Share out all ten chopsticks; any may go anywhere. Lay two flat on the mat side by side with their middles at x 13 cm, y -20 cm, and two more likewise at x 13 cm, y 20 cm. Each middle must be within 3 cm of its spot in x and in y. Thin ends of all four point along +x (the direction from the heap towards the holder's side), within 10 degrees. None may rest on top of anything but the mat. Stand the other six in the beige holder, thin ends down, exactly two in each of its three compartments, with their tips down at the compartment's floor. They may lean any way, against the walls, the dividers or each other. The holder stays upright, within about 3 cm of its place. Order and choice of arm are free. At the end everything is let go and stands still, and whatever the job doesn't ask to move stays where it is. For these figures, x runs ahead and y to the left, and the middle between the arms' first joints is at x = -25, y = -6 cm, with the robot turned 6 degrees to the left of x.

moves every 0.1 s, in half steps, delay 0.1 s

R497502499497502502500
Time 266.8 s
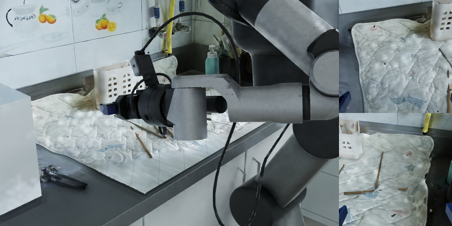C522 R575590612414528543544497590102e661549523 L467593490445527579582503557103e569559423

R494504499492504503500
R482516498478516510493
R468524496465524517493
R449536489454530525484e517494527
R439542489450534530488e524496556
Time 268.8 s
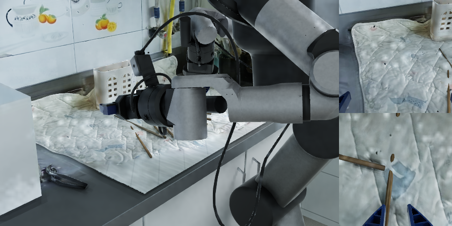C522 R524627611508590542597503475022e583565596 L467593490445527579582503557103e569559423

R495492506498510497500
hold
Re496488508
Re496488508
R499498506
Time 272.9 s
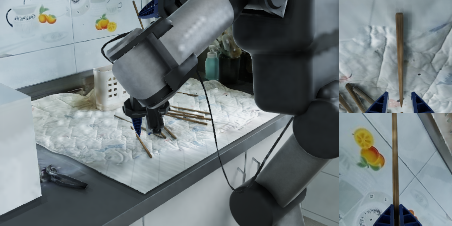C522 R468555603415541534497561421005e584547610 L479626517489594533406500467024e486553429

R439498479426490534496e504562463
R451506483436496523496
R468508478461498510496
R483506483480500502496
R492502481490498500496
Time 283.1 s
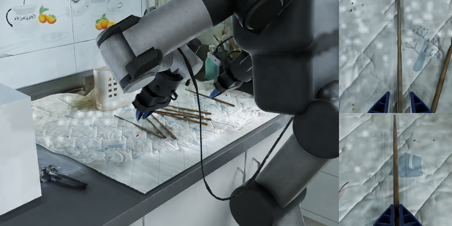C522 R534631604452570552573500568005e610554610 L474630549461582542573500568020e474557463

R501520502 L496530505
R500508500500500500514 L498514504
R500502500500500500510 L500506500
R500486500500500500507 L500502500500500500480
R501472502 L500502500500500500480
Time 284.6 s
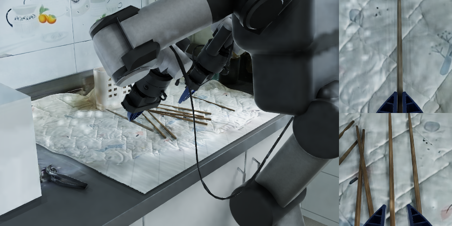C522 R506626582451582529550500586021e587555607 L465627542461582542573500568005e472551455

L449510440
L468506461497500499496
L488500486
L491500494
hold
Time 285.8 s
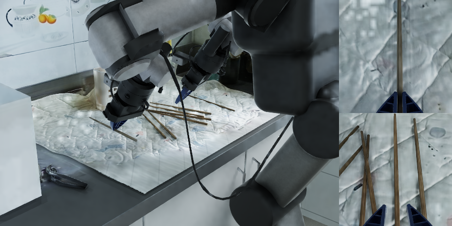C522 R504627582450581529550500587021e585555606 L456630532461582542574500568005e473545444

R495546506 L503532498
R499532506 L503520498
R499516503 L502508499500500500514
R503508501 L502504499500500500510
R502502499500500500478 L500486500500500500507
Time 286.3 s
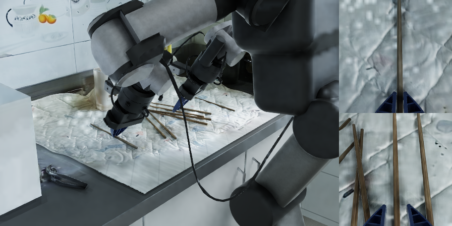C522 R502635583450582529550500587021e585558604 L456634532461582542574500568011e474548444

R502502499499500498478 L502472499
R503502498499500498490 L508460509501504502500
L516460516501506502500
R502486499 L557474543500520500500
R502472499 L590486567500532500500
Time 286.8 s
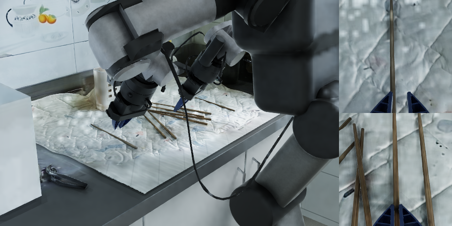C522 R502635583450582529550500587005e585557604 L459628534463582543576501565015e473546445

R506458505501502502496 L617492582502540499507
R512452511501504502496 L617490582502540499507e508546553
R552470532500516500496 L583490560502528499505e508536540
R584486554500528500496e574506515 L549492536502516499500
R613506565499534498496e596512512 L517496515501506502500
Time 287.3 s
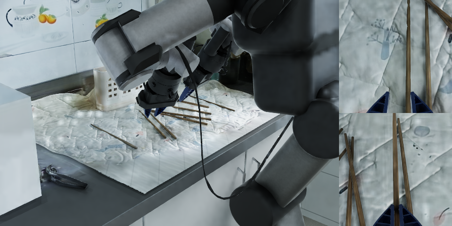C522 R509626588452582533557500582005e589554607 L483626550477582552591500540022e473554456

R619512563497536499496 L509498506
R589512548499526498496
R553508527500514500496
R520502511
R507502503
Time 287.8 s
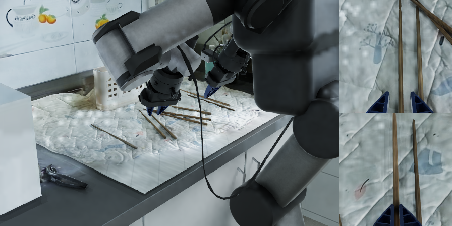C522 R529628599461582542573500568005e606555610 L484625551477582553592500539022e473554457

hold
hold
R500504500 L500506500
R500508500 L499514503
R502522499 L496536508
R500534500 L493550515
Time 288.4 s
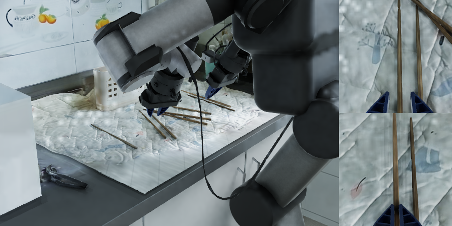C522 R530630600460581542573500568005e607555609 L484627552477582553592500539022e474555457

R503530501 L494544509
R503520501 L496530505
R502508499501500497514 L497516502
R502502499499500498510 L500508500
R499484503500500500507 L500502500500500500479
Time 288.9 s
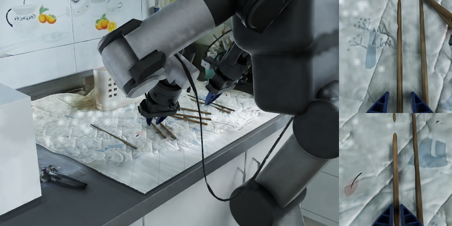C522 R530635599461582542573500568010e607557608 L483635554477582553592500539022e476559459

R499470503 L500502500499500498479
R492460491500496500500 L499500498499500498490
R486460480499490498500
R467472438493470493500 L497484499
R452484402489452488500 L498470501
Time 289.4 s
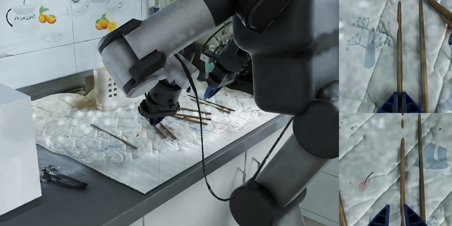C522 R529628595461584538569499573014e604555609 L484635554478582553592500539005e475558459

R439486384488444486507e433510488 L492458498501498502496
R440484386491446484507e423512480 L485454493501496502496
R458486425494466492505 L454470466500480500496
R474488462498482497500 L425486445500468500496
R492498488501494497500 L406504424498462501496e508488438
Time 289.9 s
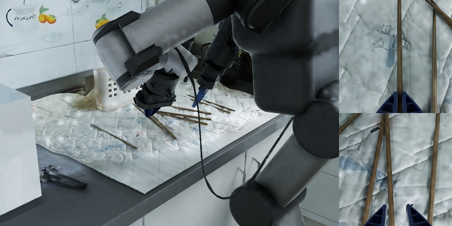C522 R518626571460590515535500594021e591556607 L478627549473582551588499547005e473554456

R493498497 L404510421500460500496e514490439
L430510441500470500496
L459506465498482501496
L485502489500492500496
L491500494
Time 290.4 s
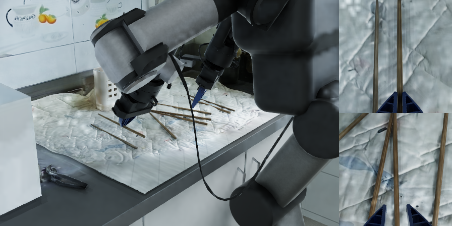C522 R517625570460591514534500594021e589556607 L462628536462582542574500567005e475552446

L496498498
hold
hold
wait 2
R498506501
R497514499
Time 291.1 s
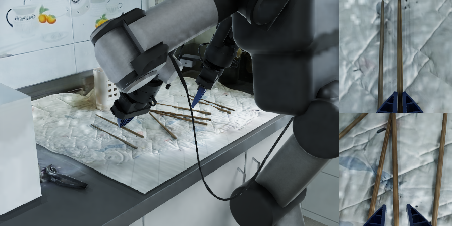C522 R517625570460591515534500594021e589556606 L461628536461582542573500568005e475551446

R493534500
R491552501
R495546503
R498534501
R499516498
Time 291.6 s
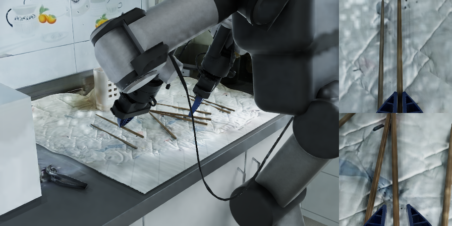C522 R514634571460591515534499594021e589558605 L461628536461582542573500568005e475551446

R501506497
R501502497498498501479 L500506500
R500502500498500501479 L500510500
R501500502500500500490 L500524500
L502536499
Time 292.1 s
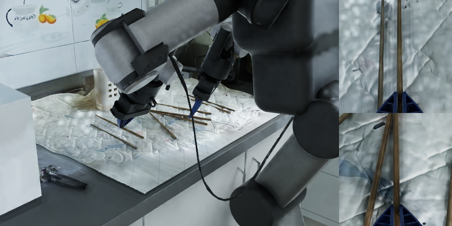C522 R514635571460591514534500594005e589559604 L460629536461582542573500568005e475552446

R500484500 L502532499
R500470500 L502520499
R492444506498508508496 L500508500500502500514
R485426510496516515496 L502504499500502500510
R470406521487534534496 L499488498498500501507
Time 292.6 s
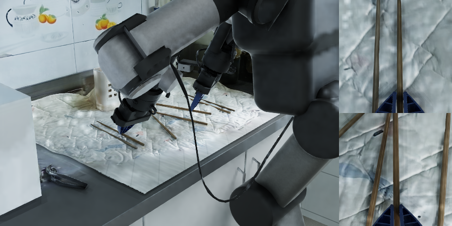C522 R514628571458590515537502593005e591558606 L461634536462582542574499568011e476554446

R458394531480548548496e562516501 L499474498
R456382538466554560496e586526494 L503462505
R454374539456558570496 L507460510
R453370545447554571496 L536474524499494498500
R452374540441546570496 L558488538498490497500
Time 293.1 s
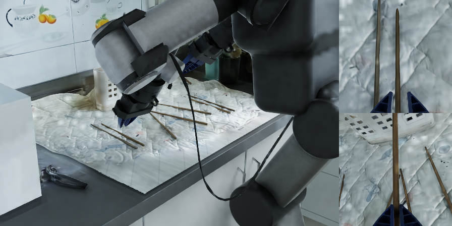C522 R502598580426564519560551561005e606561605 L463628536461583540572501569015e476554449

R451370549435542567496 L599496563495490493500
R451370546428534565496 L615496571493486493500
R452374550423532551496 L631492584495486489505e561584638
R450386551417530538496e455540463 L629492581493484490505e575568640
R446404552417528531496e428538462 L623492575496482491505
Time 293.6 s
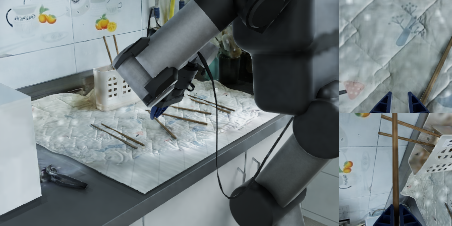C522 R489566591407532518531595492005e614569596 L488627551462587530562501578018e484569473

R446428552414528523496 L615490571495486493500
R447462549412528520496 L587492552495490493500
R444478546414526520496 L562492540497494495500
R446496545412526517496 L525496519e489462551
R447496546412526517496 L510496510
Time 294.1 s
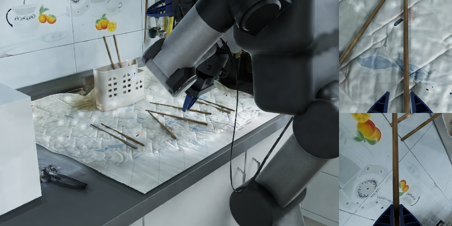C522 R475554602406528519503562421005e596576586 L511626564465591522553499585021e496572498

R454496539425522515496e450498481 L498498504
R462498533439518513496e466490500 Le483476514
R476496522464512508496 Le478468518
R485498510481506504496 L494498502
R493498505492502503496e506494515 L496498501
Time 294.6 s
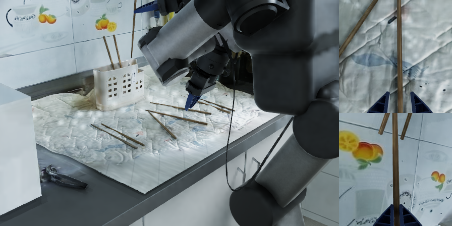C522 R466554610406528519484512402005e585576581 L512625564465591522553500585021e493566502

Re511494519 Le493488507
Le491486508
hold
hold
hold
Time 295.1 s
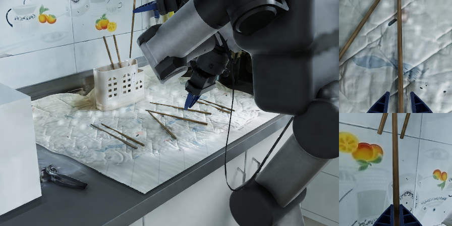C522 R466554610406527519483510402005e585576583 L511625564464591522553500585021e492565503

hold
hold
hold
hold
L498508501
L497516502
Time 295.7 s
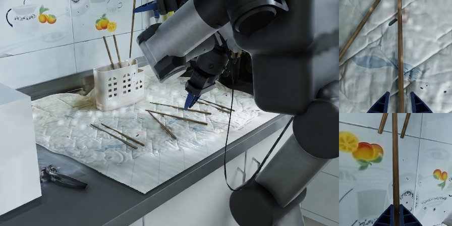C522 R466554610406527519483510402005e585576583 L512625564465591522553500585021e492565503

Re514490524 L491536504
Re516488530 L489552505e493490505
L491546501e491484508
L490528502
L496512501
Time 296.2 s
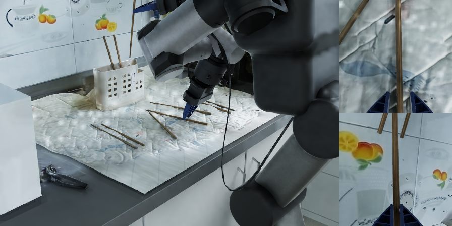C522 R465553610406527519483510402006e587574586 L510634566465591522553500585021e491564504

Re509492516 L497504499
Re511492519 L500500500500498500480
L500502500500498500479
L500500500500500500491e492484510
Le492480513
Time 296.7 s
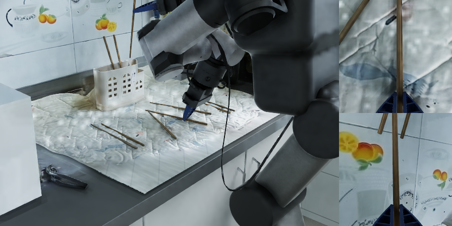C522 R466554610406527519483510402006e588574588 L510635566465591522553500585006e491563504

L497484499
Re509492516 L500470500
R500504500e509492516 L492448506507490500496
R498508501499500498495 L484434509513484501496e477458513
R495530506493502493495 L466422518527468501496e469456504
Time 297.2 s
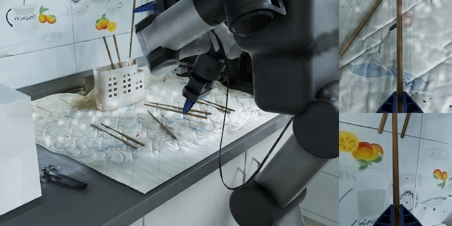C522 R465554610406527519483510402006e589573590 L509628566464590523549498587006e488560505

R490548510490502490495 L449416525539454500496
R481576515484504484495 L436408530551442494496
R476594519480506482495 L432402532561438489496
R476604522479506480496 L431402531566440483496e464480462
R476604522481506479496 L434402531567442478496e465482461
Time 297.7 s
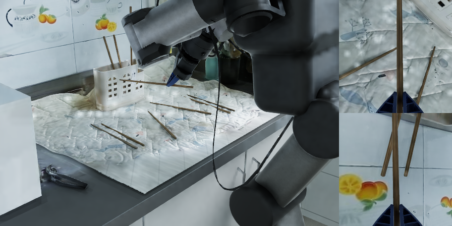C522 R462571614410540518481501402005e585572589 L494605573453579540504457590006e481555500

R481582518485506481495 L430398532569446474496
R484562511486506487495 L433398534573450469496
R490536507493504493496e492486513 L432402532573454462496
R495518503495502496496e500486517 L433402534575458458496
R498504504499500498515 L432402532575464453496
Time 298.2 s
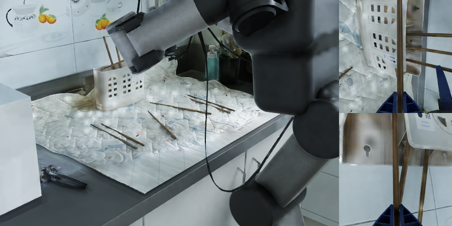C522 R458587617417553516476492403006e581570589 L476579581448559562452420536006e476556488

R499502503500500500515 L435404533576468448496
R512500489500500500512 L432418532577472442496
R526500477 L432436532574476439496e543564470
R545502459 L437466529565480436496e554568487
R558502447 L443484530560482432496
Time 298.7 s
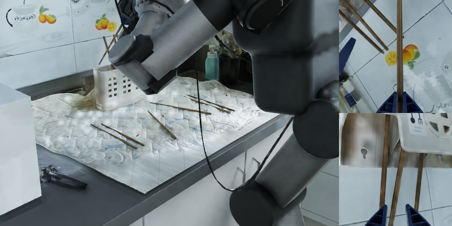C522 R461587614417553516476493403019e584571589 L458559589452535580417452472006e481566477

R572494445500500500508 L461496525543488446496
R577486454500500500508e569520494 L475498520529492461496
R577482464498500501516e565514499 L494496516517498479496
R575482468500500500512 L504494512508500490496
R551486479500502500509 L512494511504502495496
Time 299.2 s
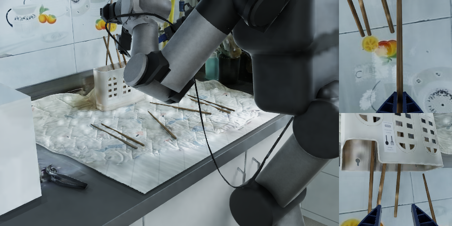C522 R478584603417553516476493403034e597577586 L448558592454528584411492454006e488573478

R528492488 L512492511
R511498495 L511490509
R506502498 L511490509
L510494508
L506496505
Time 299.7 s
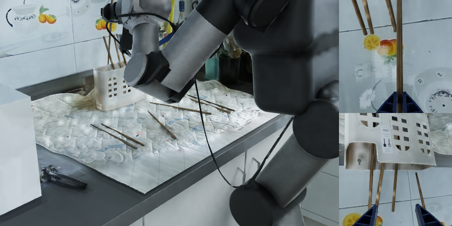C522 R483582601417552517476493403040e602578585 L449558593455528585411494454006e489573479

L504498502
hold
hold
hold
hold
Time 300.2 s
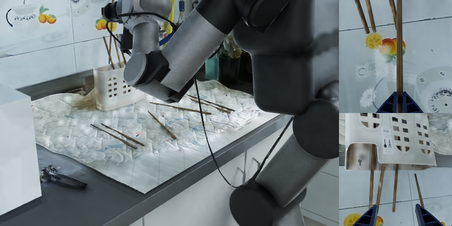C522 R484582601417553517476493403040e602578585 L449558594455528585411494455006e488573479

R502500499502498499500 L499504503
R502500499505496497500 L499508503499500498496
R509500496525486490500 L493530505494500495496
R516498491541476486500 L490548510490498490496
R525498487557464477500 L483576514484498484496
R530500484568456472500 L482594520482496481496
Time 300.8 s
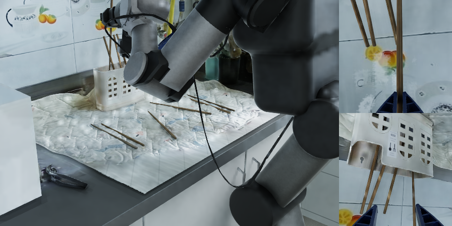C522 R486583600419556518489515402040e604574591 L448565595456534583411497455006e488573480

R533508484574450470494 L478602520481496479496
R534520482575448468494 L480602521481496479496
R535538483574446466493e507458539 L483580517484496484496e510496535
R534548482571444465500e506466530 L490562514486496487496e510496532
R536560482565444464495 L494534509493498490496
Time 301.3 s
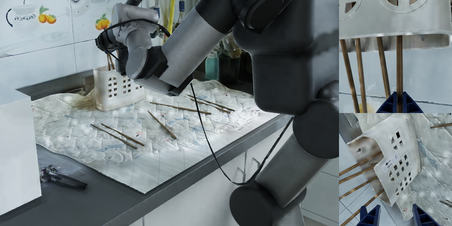C522 R495589596427565523541568439033e606562604 L443588599461553575412503452006e489572486

R536562482565442464500 L495518503
R535562483563440464495 L498506501500500500516
R535564480561438462500 L500502500498500501516
R536564485560436463495 L511502488498500501512
R536566485557436463500 L523502477
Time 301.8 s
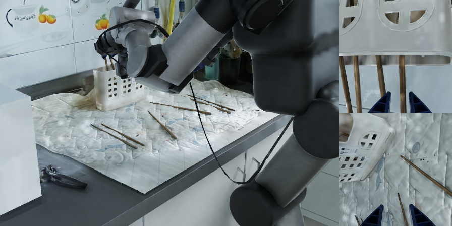C522 R504605591436573526577562514026e605554610 L443591600462556574413505451019e490572488

R535564488554434462500e477488506 L539506454
R534564486553432461500e472494502 L551508440496500498500
R533560484547438465500 L558520436489502495500
R529556485542442469500 L556528437487502495500
R521540492529458475500 L567548424480504492500
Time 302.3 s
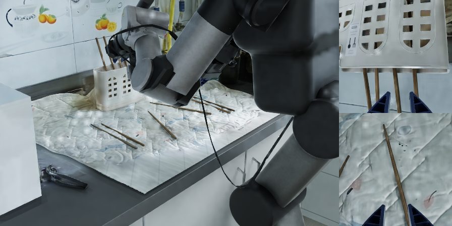C522 R513621587446580527561516578023e599550612 L454592588464559572412505452020e493577478

R514526495519472485500 L581564413474506491500
R504512499510486493500 L588576405473508489500
R502506499503494498500 L592580405473508489500e549528444
L593584402473508489500e557528446
L593580406473508489500
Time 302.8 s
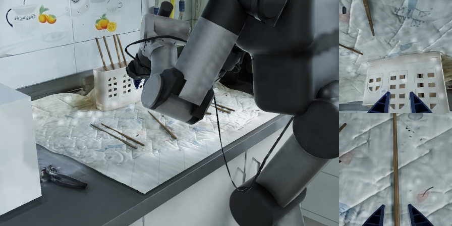C522 R516626586449582527547500588023e596549612 L475609566473576559410501457020e500582465

L584574410473506489500
L575566419477506492500
L551546443484504494500
L531532461488502496500e525506480
L512514482e516504491
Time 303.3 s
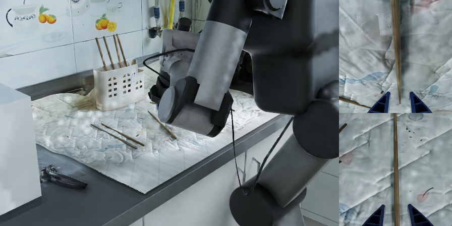C522 R516625586449582527547500588023e596549612 L493624547482588545408500461020e509585455

L508506494
hold
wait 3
R498506501
R497514502
R491534504
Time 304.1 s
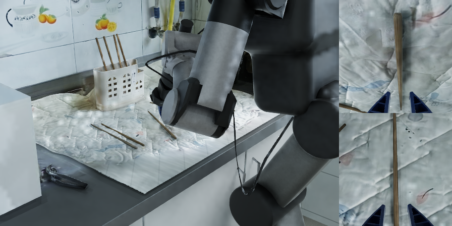C522 R515626586449582527547500588023e596550612 L494625546482588543408500462020e511585454

R488550504
R492544503 L500508500
R497532502 L499514503
R498516501 L497534507
R502506499 L495550511
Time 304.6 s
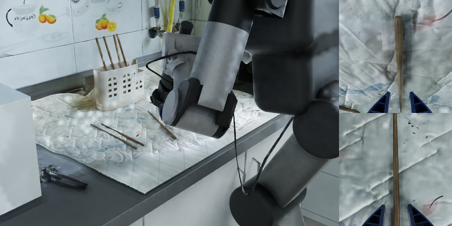C522 R513635587449582527547500588023e595553610 L494627547482588543408500461020e511585454

R501500497500502500477 L497546507
R501500497500500500477 L498532504
R501500497499500498489 L499516503
L500506500
R499484498 L498500501500500500480
